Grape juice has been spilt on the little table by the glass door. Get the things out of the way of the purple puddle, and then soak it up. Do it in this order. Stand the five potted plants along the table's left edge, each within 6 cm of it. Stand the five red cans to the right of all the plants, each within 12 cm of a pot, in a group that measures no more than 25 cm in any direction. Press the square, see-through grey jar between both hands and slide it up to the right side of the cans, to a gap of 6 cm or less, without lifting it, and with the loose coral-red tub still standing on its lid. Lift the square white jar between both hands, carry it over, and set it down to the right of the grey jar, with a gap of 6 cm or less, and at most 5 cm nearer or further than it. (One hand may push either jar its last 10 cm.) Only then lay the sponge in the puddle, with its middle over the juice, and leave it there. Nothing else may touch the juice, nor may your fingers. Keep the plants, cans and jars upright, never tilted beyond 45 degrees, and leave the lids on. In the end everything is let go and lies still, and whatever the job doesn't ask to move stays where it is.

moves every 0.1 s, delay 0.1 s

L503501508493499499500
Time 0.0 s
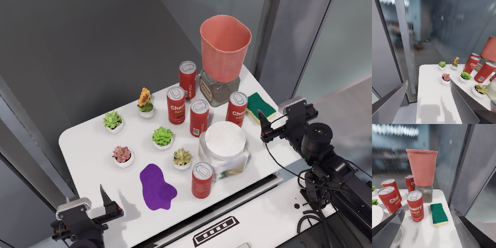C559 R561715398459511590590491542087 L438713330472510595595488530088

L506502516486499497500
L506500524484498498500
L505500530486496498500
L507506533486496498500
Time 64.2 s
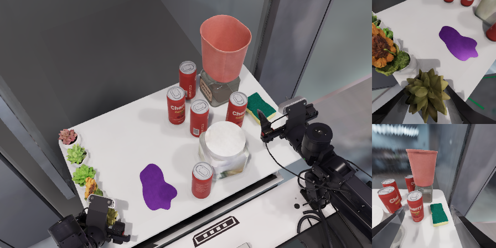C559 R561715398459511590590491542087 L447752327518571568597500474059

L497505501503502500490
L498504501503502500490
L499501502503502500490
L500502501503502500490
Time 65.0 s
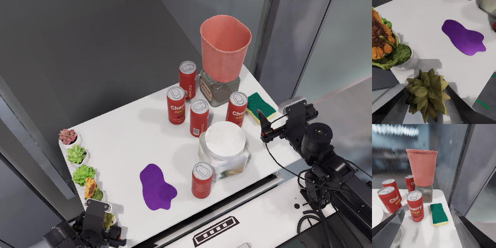C559 R561715398459511590590491542087 L445756326519570569596501473059

L502500500501501499521
L502499500500501500521
L502499500500500500518
hold
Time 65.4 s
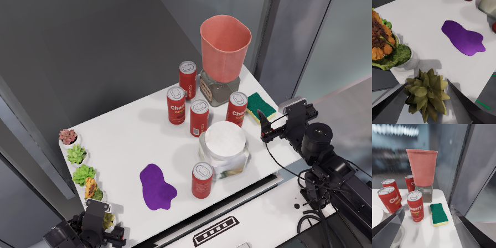C559 R561715398459511590590491542087 L445756327520570569596501472077

hold
L501501498
L501501498
L501501499
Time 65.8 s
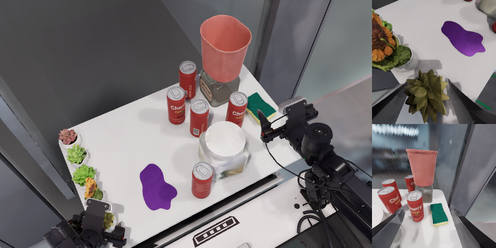C559 R561715398459511590590491542087 L445756327519570569596501472079

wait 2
L500491498
L500482498
L499470497498497499500
L500464495495494498500
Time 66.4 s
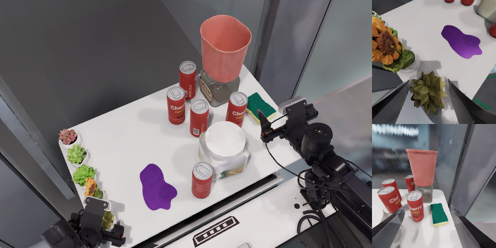C559 R561715398459511590590491542087 L445750327518569570596502473079

L499463495492488497500
L499466494489483497500
L508469505488479497500
L516470517488478498500
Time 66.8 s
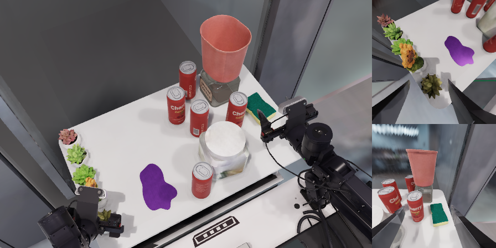C559 R561715398459511590590491542087 L445736327509575566599501486079

L519477523491481498500
L517484524494484499500
L519488523495488500500
L512491517498491500500
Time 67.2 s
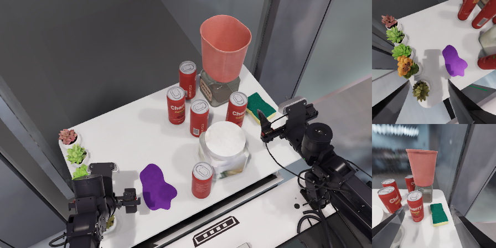C559 R561715398459511590590491542087 L453728336499582558600500503079

L513491518499492500500
L517491523498493501500
L522488529499494501500
L513491519500495501500
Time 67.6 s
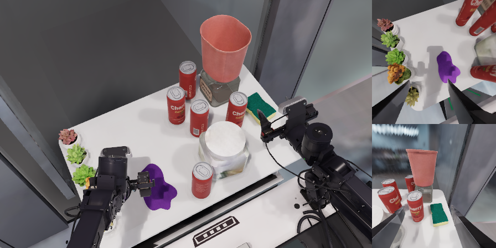C559 R561715398459511590590491542087 L461724344495583555600500509079

L513493518500495501500
L517493523499495501500
L523491529499495500500
L514493520500496501500
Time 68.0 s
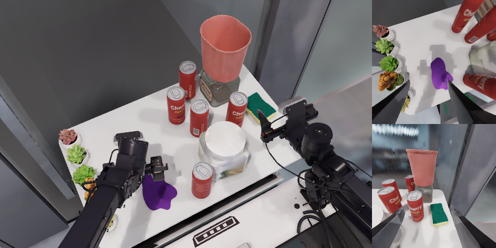C559 R561715398459511590590491542087 L469722353493584553599500513079

L513494519500496501505
L516494523499496501505
L522493529499496501500
L514495520500497501500
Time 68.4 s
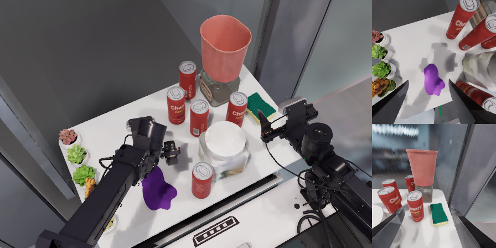C559 R561715398459511590590491542087 L476720362491585552599500516083

L513496519500497501500
L516495524499497502500
L522494530500497501500
L513496519
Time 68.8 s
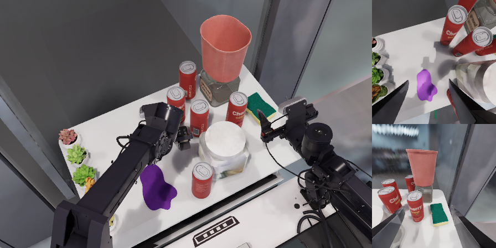C559 R561715398459511590590491542087 L484719371490586551598500518083

L512497519500497502500
L516496524500497502500
L522496530
L513497519
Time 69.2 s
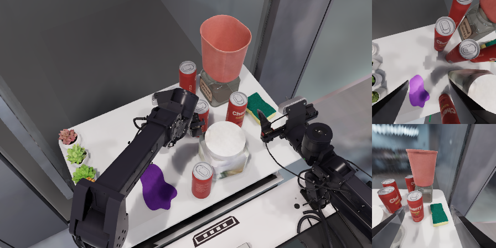C559 R561715398459511590590491542087 L492718380489586550598501520083

L512497520
L516497524499498502500
L522498529
L513499518
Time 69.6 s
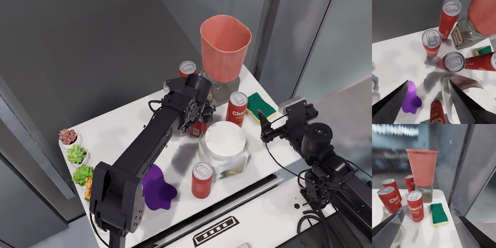C559 R561715398459511590590491542087 L500718390489586550598500521083

L510499516
L510498517
L512500517500498502500
L509501512
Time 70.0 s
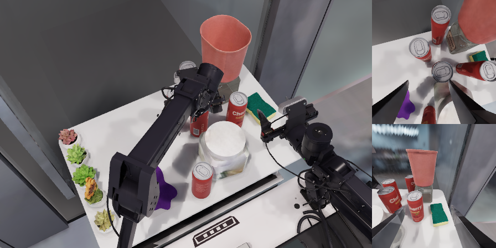C559 R561715398459511590590491542087 L506718397489586549598501521083

L504500508
L502499507
L502499507
L503500506
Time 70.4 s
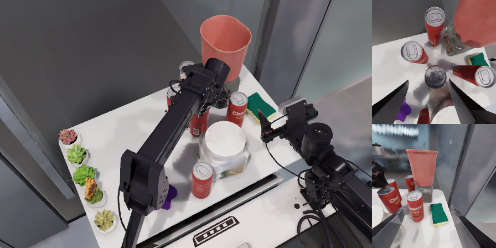C559 R561715398459511590590491542087 L509719401488587549598501522083

L502501505
L501500504
L501501504
L501502504
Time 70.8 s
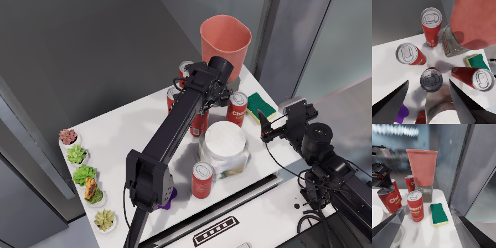C559 R561715398459511590590491542087 L511720403488587548598502522083

L500502502
hold
L498497501
L497497501
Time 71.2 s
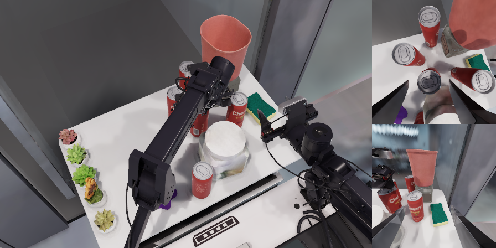C559 R561715398459511590590491542087 L512721403488587548598502522083

L497498500
L497498500
L497498501
L497497501
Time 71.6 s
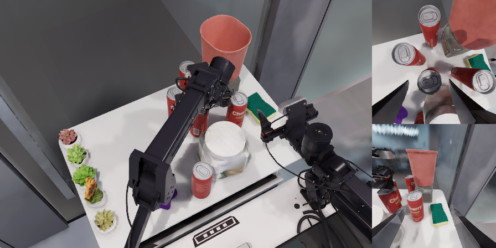C559 R561715398459511590590491542087 L512721403487587548598502522083

L497497501
L498497501
L498497501
L497496501
L497496501
L497497501
L497497501
L497497501
L497497501
L497497501
L497497501
L497497501
L497497501
L497497501
L498497501
L498497500
